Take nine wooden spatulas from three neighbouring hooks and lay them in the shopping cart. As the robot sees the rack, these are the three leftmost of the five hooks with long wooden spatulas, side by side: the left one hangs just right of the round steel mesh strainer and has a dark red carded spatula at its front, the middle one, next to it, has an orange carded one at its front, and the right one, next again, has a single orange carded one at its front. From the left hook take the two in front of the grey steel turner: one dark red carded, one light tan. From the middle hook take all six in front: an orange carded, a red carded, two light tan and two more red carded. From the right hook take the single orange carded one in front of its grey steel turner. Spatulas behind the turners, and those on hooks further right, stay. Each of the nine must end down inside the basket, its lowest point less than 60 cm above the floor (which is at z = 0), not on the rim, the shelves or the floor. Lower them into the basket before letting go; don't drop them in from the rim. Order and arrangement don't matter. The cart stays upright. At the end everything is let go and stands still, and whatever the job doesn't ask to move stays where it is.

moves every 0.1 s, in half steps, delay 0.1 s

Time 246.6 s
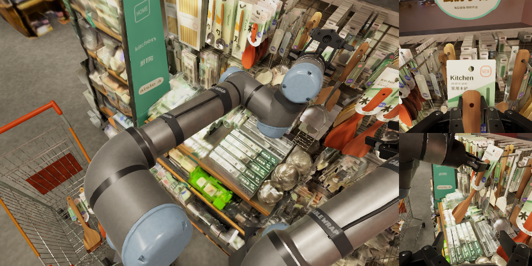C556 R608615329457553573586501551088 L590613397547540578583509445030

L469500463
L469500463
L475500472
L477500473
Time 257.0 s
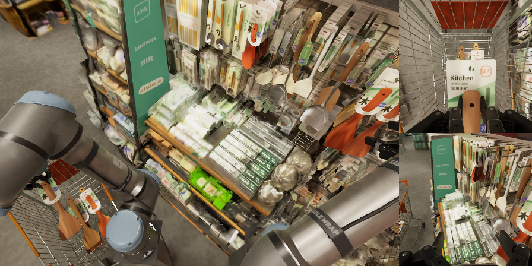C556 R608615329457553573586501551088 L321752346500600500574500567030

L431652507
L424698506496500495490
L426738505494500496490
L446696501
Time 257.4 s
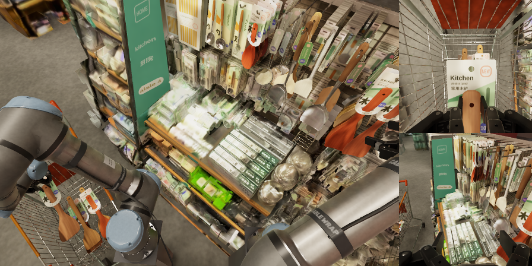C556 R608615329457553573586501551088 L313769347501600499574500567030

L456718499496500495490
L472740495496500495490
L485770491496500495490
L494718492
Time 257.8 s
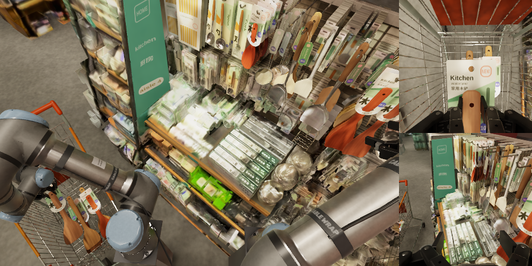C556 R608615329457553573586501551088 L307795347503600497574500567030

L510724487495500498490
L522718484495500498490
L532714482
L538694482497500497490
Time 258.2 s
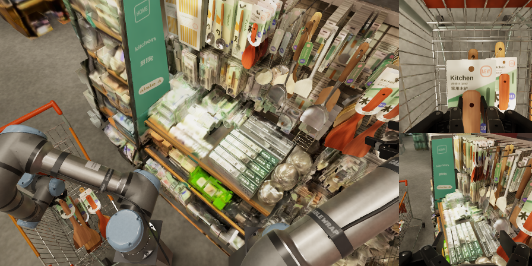C556 R608615329457553573586501551088 L308823345505600495574500567030

L535652485
L526602489
L517560493
L507530497
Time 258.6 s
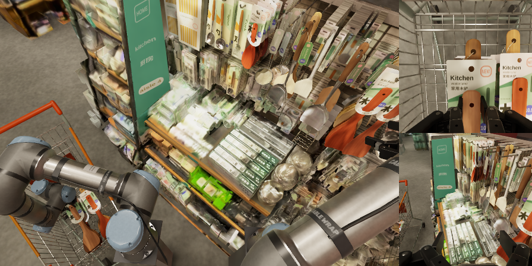C556 R608615329457553573586501551088 L312843343506600494574500567030

L504514498
L500506500
hold
hold
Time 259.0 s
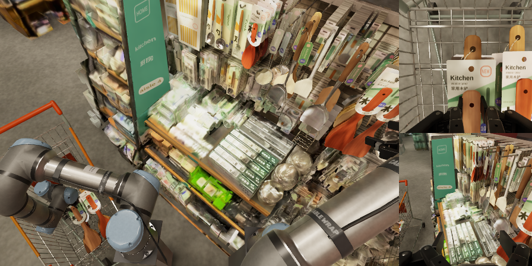C556 R608615329457553573586501551088 L312846343506600494574500567030

L500494500
L500494500
L500494500
L498494501
L498496501
hold
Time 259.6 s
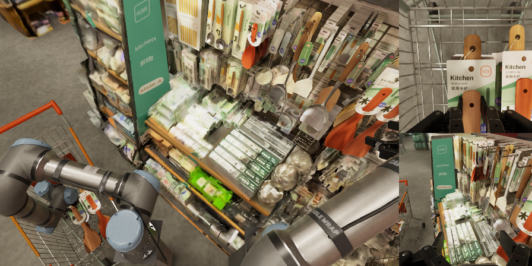C556 R608615329457553573586501551088 L313846343506600494574500567030

hold
hold
hold
L500502500500500500540
L500502500500500500540
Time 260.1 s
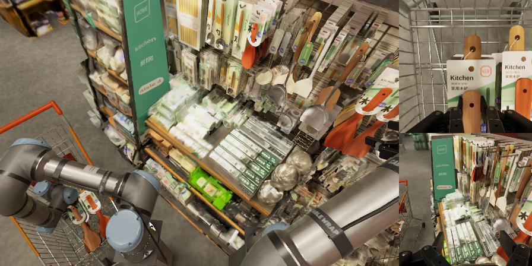C556 R608615329457553573586501551088 L312846343506600494574500567030

L500502500500500500540
L500502500500500500540
L500502500500500500540
L500502500500500500534
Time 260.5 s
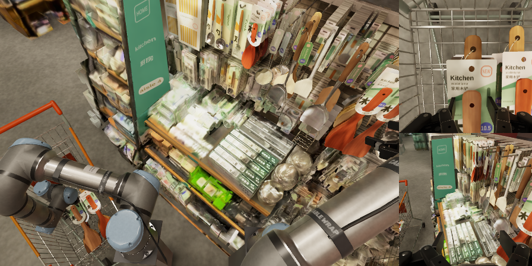C556 R608615329457553573586501551088 L312846343506600494574500567061

L502502499500500500518
L500502500500500500518
L500500500500500500510
hold
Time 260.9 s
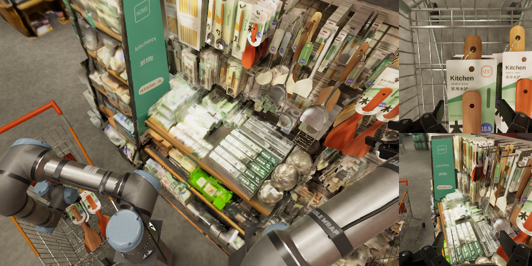C556 R608615329457553573586501551088 L312846343506600494574500567087

hold
L498490501
L493460503
L486416504
L481362506503500503500
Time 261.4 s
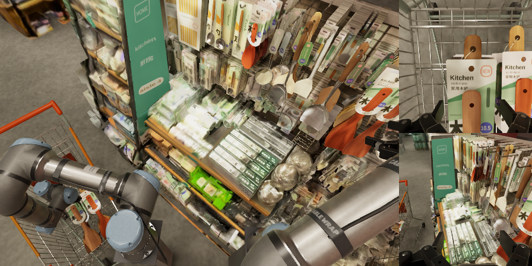C556 R608615329457553573586501551088 L312845343506600494574500567087

L481310506
L487266505507500506500
L503232501507500506500
L507286501506500504500
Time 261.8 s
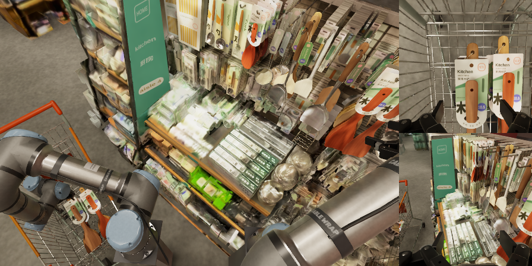C556 R608615329457553573586501551088 L310824344505600495574500567087

L525274498507500506500
L545268494507500506500
L567252489507500506500
L561304489504500505500
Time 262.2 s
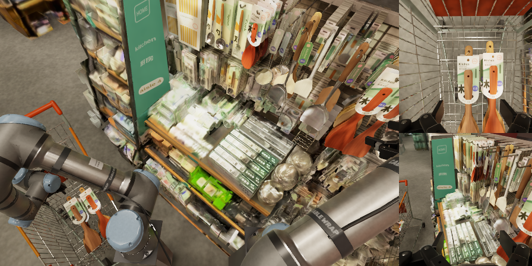C556 R608615329457553573586501551088 L312796344502600498574499567087

L577308487504500505500
L589322484504500505500
L599328482505500507500
L601342483507500506500
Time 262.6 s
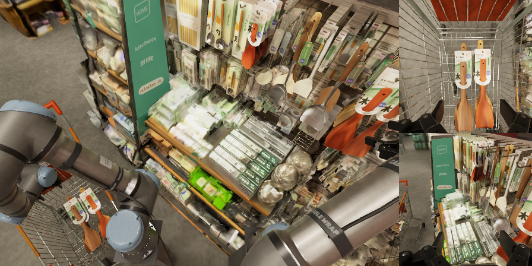C556 R608615329457553573586501551088 L321772343500600500574500567087

L593370484504500505500
L573406488
L551440491
L530466494
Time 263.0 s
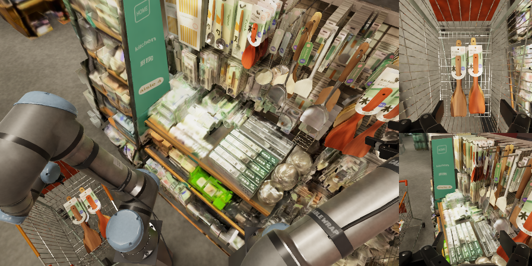C556 R608615329457553573586501551088 L332756341498600502574500567087

L516482497
L508492499
L504496498
hold
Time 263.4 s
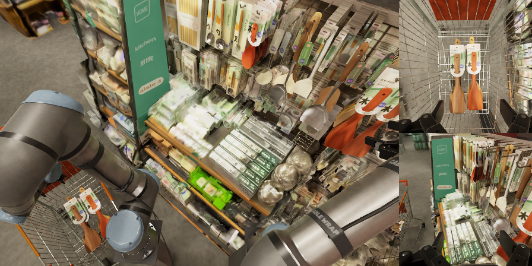C556 R608615329457553573586501551088 L334753340498600502574500567087

hold
hold
hold
hold
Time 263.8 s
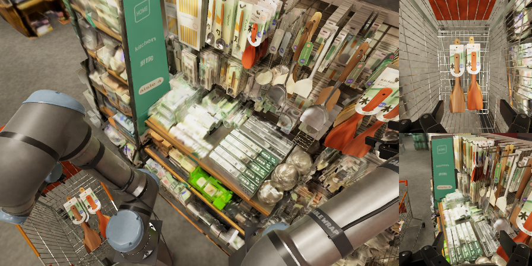C556 R608615329457553573586501551088 L335752340498600502574500567087

hold
hold
hold
hold
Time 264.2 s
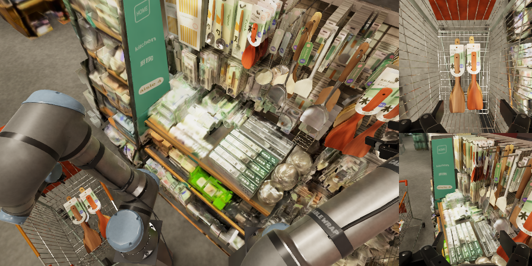C556 R608615329457553573586501551088 L335752340498600502574500567087

hold
hold
hold
hold
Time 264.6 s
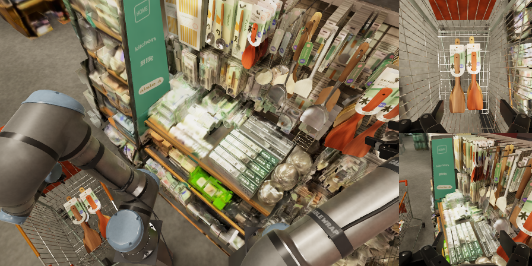C556 R608615329457553573586501551088 L334752340498600502574500567087

hold
hold
hold
hold
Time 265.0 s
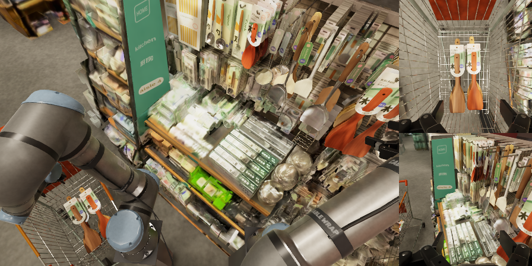C556 R608615329457553573586501551088 L334752340498600502574500567087

done
